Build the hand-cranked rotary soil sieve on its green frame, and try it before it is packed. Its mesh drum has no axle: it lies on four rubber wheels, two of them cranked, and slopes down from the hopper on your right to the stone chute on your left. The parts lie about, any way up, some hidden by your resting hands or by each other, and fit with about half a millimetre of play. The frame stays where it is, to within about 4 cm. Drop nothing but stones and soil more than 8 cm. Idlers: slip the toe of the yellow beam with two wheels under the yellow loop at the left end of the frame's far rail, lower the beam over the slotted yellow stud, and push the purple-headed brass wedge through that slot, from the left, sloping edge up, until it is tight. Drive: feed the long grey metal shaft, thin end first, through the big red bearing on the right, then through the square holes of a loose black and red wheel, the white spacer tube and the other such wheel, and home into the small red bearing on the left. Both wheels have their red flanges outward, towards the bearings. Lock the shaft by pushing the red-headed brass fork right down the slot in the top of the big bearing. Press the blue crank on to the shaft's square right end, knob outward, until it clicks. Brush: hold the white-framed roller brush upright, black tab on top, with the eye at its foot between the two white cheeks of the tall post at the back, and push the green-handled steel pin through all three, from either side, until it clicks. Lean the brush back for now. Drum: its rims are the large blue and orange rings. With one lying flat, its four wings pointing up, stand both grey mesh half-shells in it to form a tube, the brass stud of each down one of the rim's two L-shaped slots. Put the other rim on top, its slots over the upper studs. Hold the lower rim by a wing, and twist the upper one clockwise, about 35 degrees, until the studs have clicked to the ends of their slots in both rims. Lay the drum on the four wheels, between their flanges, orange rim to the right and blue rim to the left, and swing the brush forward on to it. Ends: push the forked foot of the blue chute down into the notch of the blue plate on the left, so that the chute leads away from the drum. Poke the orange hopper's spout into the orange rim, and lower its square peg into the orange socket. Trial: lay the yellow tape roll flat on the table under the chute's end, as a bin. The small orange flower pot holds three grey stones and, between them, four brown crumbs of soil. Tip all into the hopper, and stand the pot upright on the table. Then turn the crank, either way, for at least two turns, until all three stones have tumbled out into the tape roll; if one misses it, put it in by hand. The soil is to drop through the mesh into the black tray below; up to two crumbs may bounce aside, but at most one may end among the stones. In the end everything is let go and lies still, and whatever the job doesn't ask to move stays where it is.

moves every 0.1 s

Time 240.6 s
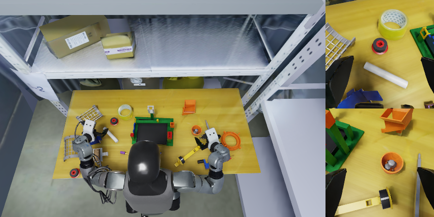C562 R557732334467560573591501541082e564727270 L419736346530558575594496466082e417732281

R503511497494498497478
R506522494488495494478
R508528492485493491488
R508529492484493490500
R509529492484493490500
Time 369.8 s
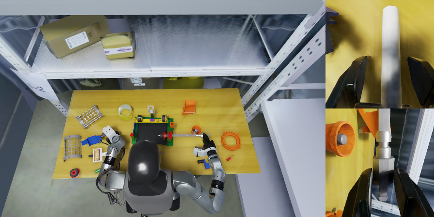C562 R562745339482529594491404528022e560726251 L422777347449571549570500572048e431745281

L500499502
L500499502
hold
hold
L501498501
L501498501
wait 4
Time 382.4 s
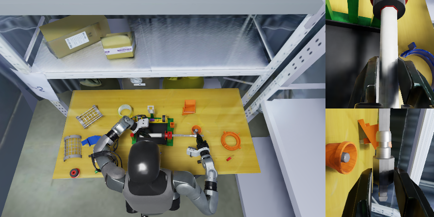C562 R552747339482529594491404528022e555730249 L488754339576561478494474404021e430720310

R477502502
R479501502
R479502501
R478502501
R485501501
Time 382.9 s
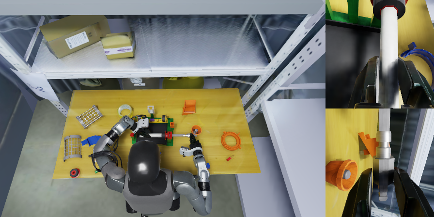C562 R544748339482529594491404527022e551734249 L488754339576561478494473404021e430720310

R487501501
R487501500
R487502500
R487502500
R488502500
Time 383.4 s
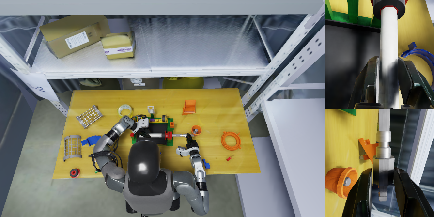C562 R540748339482528594490404527022e549735249 L488754339576561478494473404021e430720310

R489502500
R489502500
R490501500
R492501500
R495501499
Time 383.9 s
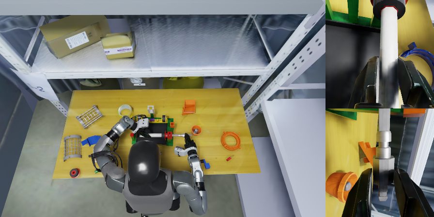C562 R537748340482529594490404527022e547736249 L488754339576561478494474404021e430720310

R496501499
R496501499
R496501499
R496501499
R496501499
R496501499
R496501499
R497500500
R498500500
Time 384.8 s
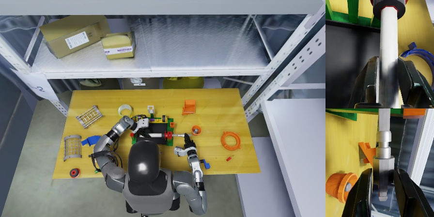C562 R537748340482529594491404527022e547736249 L488754339576561478494474404021e430720310

hold
hold
L501500500500500500514
L501500500500500500511
L495501501499499502505
L493502502
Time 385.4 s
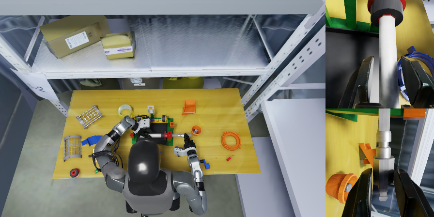C562 R536748339482529594490404527022e547736249 L490754338577559477491475404032e431721310

L493502502
L493502502499498502500
L493503502499498502500
L493502502499498502500
L493502502499498502500
L493503502499498503500
L493503502499498503500
L493503502499498503500
L493503502499498502500
L493503502499498502500
L495502501
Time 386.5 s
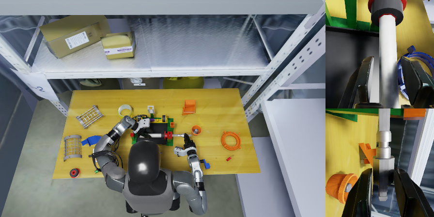C562 R536748339482529594490404527022e547736249 L490753338577560477492475404032e430720310

L495502501
L495502501
L495502501
L495502501
L496502501
L498502500
L498502500
L498501500
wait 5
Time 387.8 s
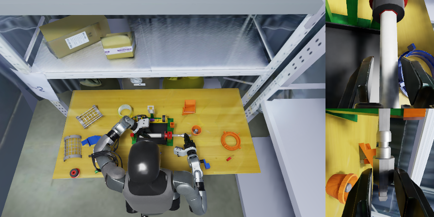C562 R536748339482529594490404527022e547736249 L489754339577560478493474404032e429720310

hold
R503500499 L488493504
R505499499501502500490 L477484507
R505499499 L468483510500495496500
R505499500 L467485510499491492500
R503499500 L465490510500487487539
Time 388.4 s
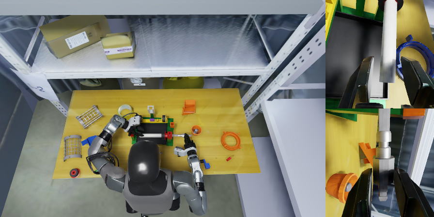C562 R537748339482528594491404527022e547736249 L476750341581557483500472404039e424718305

R503500500 L465491511502485485539
R503500500 L465491510505483484524
R503500500 L465490509507483485505
R503500500 L465491508508483486500
R503500500 L465491507509482486500
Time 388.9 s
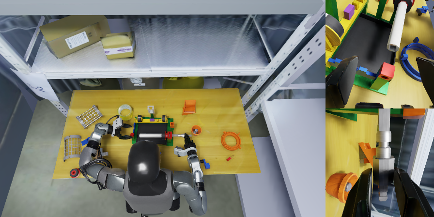C562 R537748339482528594491404527022e547736249 L460749342592539508519475405070e415720293

R503500500 L464492504510481487500
R502499500 L464492502510481487500
L465493500511481488500
L465494498511480489500
L465495495511480491500
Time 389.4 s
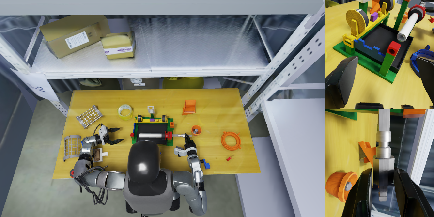C562 R537748339483528594491404527022e547736249 L445750339590521538542480411070e412722279

L466495494510480491500
L467496492510479492500
L467498489509478492500
L468500486508478494500
L468500485508478495500
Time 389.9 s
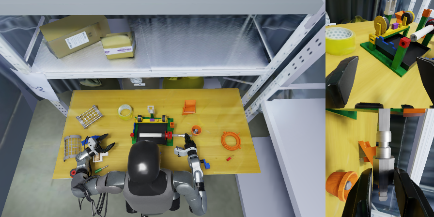C562 R537748339483528594491404527022e547736248 L431751333575505566566483427070e412723266

L468502482506478497500
L467504479505477498500
L468505476504477500500
L468506474502477501500
L478504483501485501500
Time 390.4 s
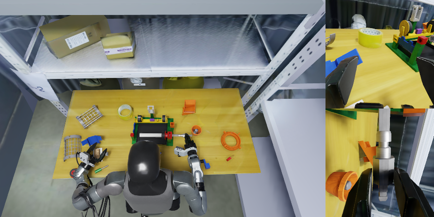C562 R537748339483528594491404527022e547736248 L418753323549499587586485452070e416725254

L479505482500486502500e509502481
L475508476498483503500
L479509477497486503500
L480508478497486504500
L477510473496484504500
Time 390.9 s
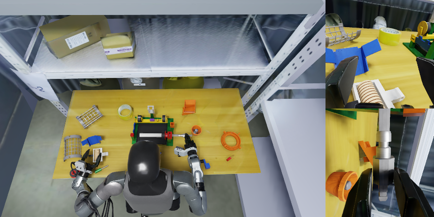C562 R537748339483528594491404527022e547736248 L410755315528500596595486472070e420725247

L480510475495487503500
L479510475495486504500
L476512470494483504500
L479511472494485503500
L479510472493486503500
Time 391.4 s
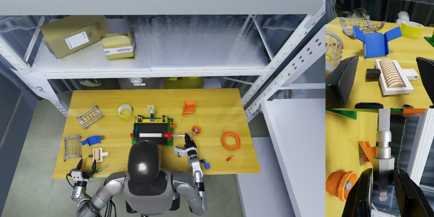C562 R537748339483528594491404527022e547736248 L402758305507506600599489494070e423724241

L476511468492484504500
L479511471493486503500
L479511469492485503500
L476512465491483503500
L480511468492486503500
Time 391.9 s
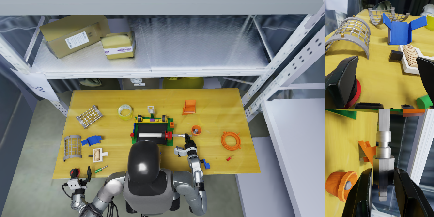C562 R537748339483528594491404527022e547736248 L393762294485513598598493516070e426723238

L479510469492486503500
L479510468491486503500
L480510467490486502500
L487508475493491502500
L489507477493492501500e507499494
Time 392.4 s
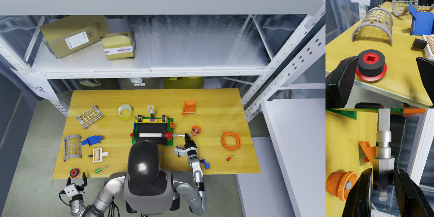C562 R537748339483528594491404527022e547736248 L386765286468519593594496533070e428723236

L489507478493492501500
L491508480493494501500
L492507481493495501500
L493507482494495501500
L495506484494496500500
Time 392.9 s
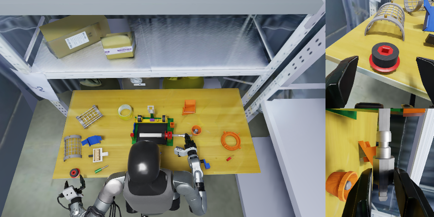C562 R537748339483528594491404527022e547736248 L383766282461522589592498540070e430724235

L496507487495497500500
L498508490495499500500
L498509491496499500500
L499510491495499500500
L499508490495499500500
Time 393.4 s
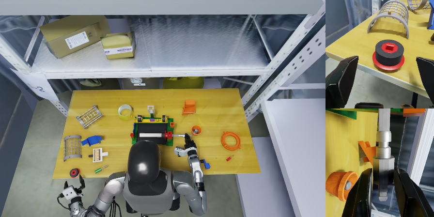C562 R537748339483528594491404527022e547736248 L382768282460523589591499541070e430726236

L500506489495500500500
L500504490496500500500
L501504490496500500500
L500504490496499500500
L500504490496499500500
L500503490496499500500
L500503490496499500500
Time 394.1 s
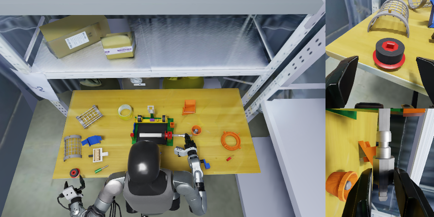C562 R537748339483528594491404527022e547736248 L382769282460523589591499541070e430726237

L501503490496499500500
L501504489496499500500
L501504490496500500500
L501504489496500500500
L501503490496500500500
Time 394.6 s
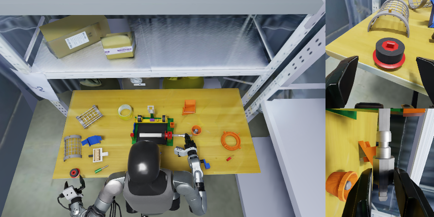C562 R537748339483528594491404527022e547736248 L382769282460523589591499541070e430726237

L500503490496500500500
L500503490496499500500
L500504487495499500500
L500504484494499500500
L500505481492499500500
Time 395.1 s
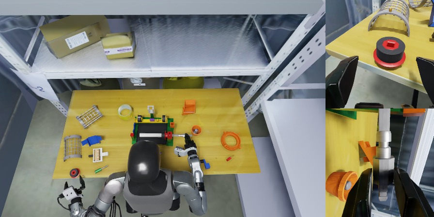C562 R537748339483528594491404527022e547736248 L382769281460524588591499542070e430726236

L501505483493499500500
L501505487494499500500
L501504489495499500500
L501504489496500500500
L501503489496500500500
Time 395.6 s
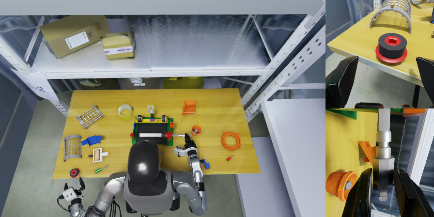C562 R537748339483528594491404527022e547736248 L382770280460526588591500542070e430725236

L500503489496500500500
L500502489496499500500
L500502489496499500500
L499502489496499500500
L500503489496499500500
L499503489496499500500
L499503489496499500500
L500503489496499500500
L500502490496499500500
L499505498496498500500
L499508505496497500500
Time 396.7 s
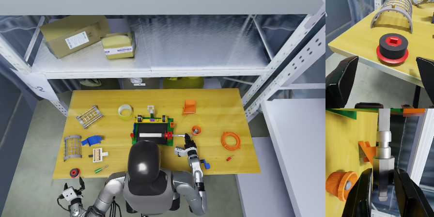C562 R537748339483528594491404527022e547736248 L382770280458526587590500543070e430725236

L501508503496498500500
L500508503496499500500
L498508503496499500500
L497508504496500500500
L498507497496500500500
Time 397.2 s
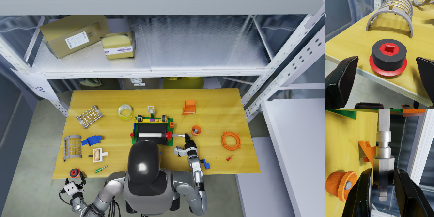C562 R537748339483528594491404527022e547736248 L381771287457525587590500544070e428727239

L498506496496500500500
L498506496496499500500
L497507497495500500500
L497507498495500500500
L496507497495500500500
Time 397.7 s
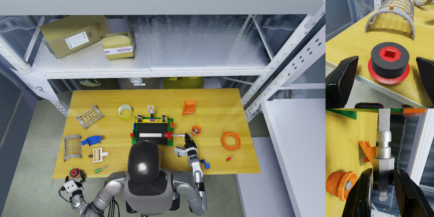C562 R537748339483528594491404527022e547736248 L379772290457525587590500544070e427728240

L498507496496500500500
L498506493496500500500
L499505491496500500500
L500504491496500500500
L500504491496500500500
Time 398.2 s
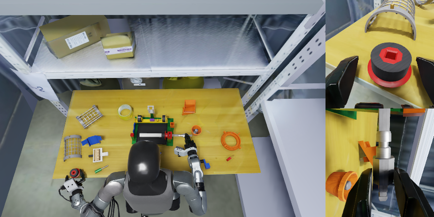C562 R537748339483528594491404527022e547736248 L379773290457525587590500544070e427729241

L500504491496500500500
L500504491496499500500
L500503491496499500500
L500504491496500500500
L501504491496500500500
L500504491496500501500
L500504491496500501500
L500504490496500501500
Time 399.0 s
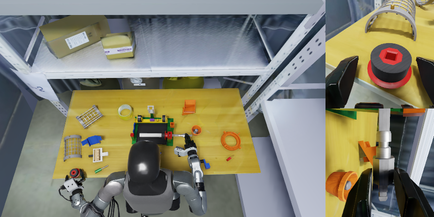C562 R537748339483528594491404527022e547736248 L379773291457525587589500545070e427729241

L500504490496500500500
L501504491496500500500
L501504491496500500500
L500504490496500500460
L500504490496500500460
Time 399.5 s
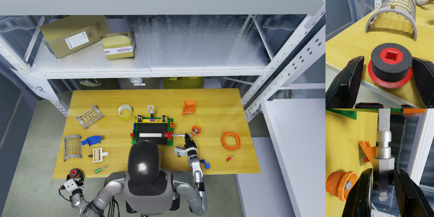C562 R537748339483528594491404527022e547736248 L379773290457525587590500545049e427729241

L500504490496500500460
L500504490496500500460
L500504490496500500460
L500504491496500500460
L500504491496500500490
L500504490496500500490
L500504490496500500490
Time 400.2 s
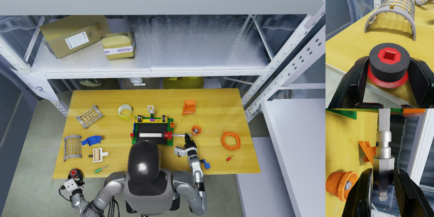C562 R537748339483528594491404527022e547736248 L379773291457525587590500544044e427729241

L500504491496500500490
L500504491496499500490
L500504490496499500490
L500504490496499500490
L500504490496500500490
L500504490496500500490
L500504490496500500490
L500504490496500500490
L500504490496500500490
L500504491496500500490
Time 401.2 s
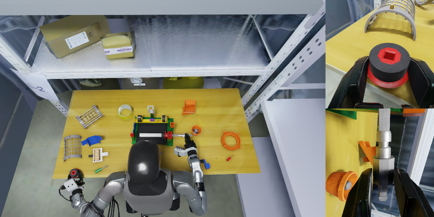C562 R537748339483528594491404527022e547736248 L379773291457525587590500544044e426728241

L500489491496500500490
L500474492496500500490
L509473507501505500490
L517480523506509499490
L519488526507510500490
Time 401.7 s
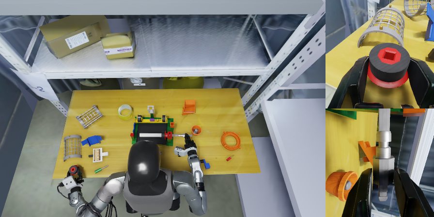C562 R537748339483528594491404527022e547736248 L382764295463522590592498538044e424722238

L521488525506512500490
L523490524507512499490
L524491523506512499490
L526492522506512498490
L528492522506514497490
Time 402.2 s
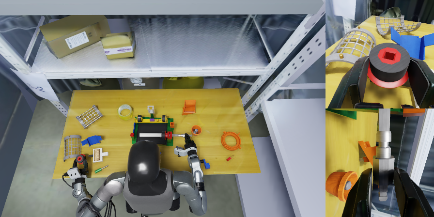C562 R537748339483528594491404527022e547736248 L391758309480509598598492521044e423724242

L526493519506513497490
L527494518504514496490e500505504
L530494519503515496490
L526495516502513497490
L527495516501516499490
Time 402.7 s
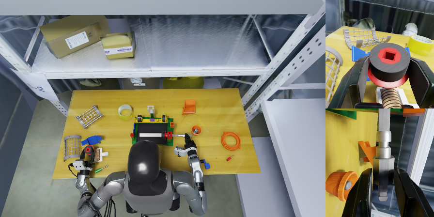C562 R537748339483528594491404527022e547736248 L402753320501499600599486499044e422726245

L530495517499519500490
L522498511498515500490
L522500510497515500490
L525499512497518501490
L527497514495521503490
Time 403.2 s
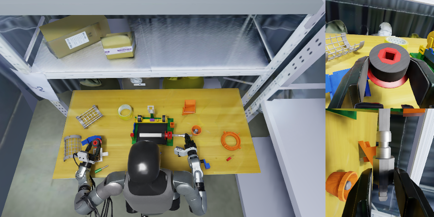C562 R537748339483528594491404527022e547736248 L413749329528498596595488472044e417725251

L525499511493521505490
L524500510493521506490
L523500510493521506490
L520502508491520508490
L518503507490519510490
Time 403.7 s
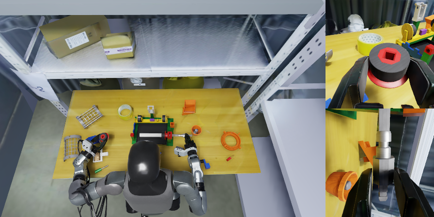C562 R537748339483528594491404527022e547736248 L423746336558510581582493443044e412720260

L517503505490518511490e494488518
L516503505490517511490
L515503506490517512490
L515501507490517512490
L516504507488516513490
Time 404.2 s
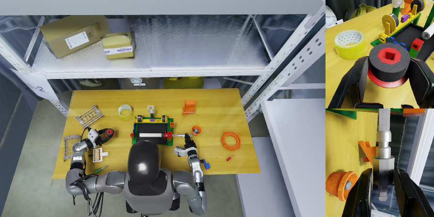C562 R537748339483528594491404527022e547736248 L431744340574527562565498424044e409715269

L518504507487515514490
L522504509487514515490
L525505510487513516490
L527505510487512518490
L528506511488511520490
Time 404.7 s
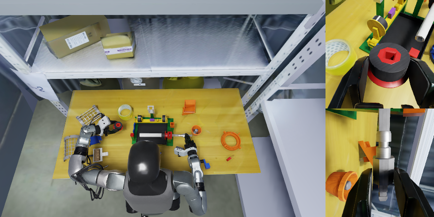C562 R537748339483528594491404527022e547736248 L443739348578549539545500411044e410711283

L516511504490506514490
L514511504492504516490
L518506507494505518490
L524499511497507522490
L520505509497505524490
